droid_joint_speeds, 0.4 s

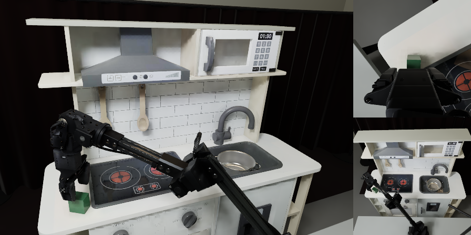R joints 48 45 -59 0 104 -9, 300 335 64, 2 1 -100, 84 -54 1, 50. Camera -199 339 419, 84 -40 -37, -41 -91 4

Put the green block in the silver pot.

[-0.02, -0.01, 0.11, 0.00, -0.10, -0.02, 0.04]
